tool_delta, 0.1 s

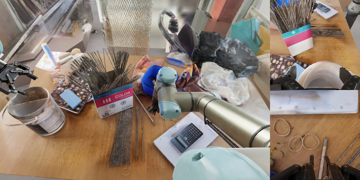R 119 703 418, -3 100 5, -82 0 -57, 23. L -472 487 421, 64 77 -5, -7 0 -100, 87. Camera 789, 0 77 63, 100 0 0

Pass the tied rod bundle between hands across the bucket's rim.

R460514529500499514499 L500500500500500500501
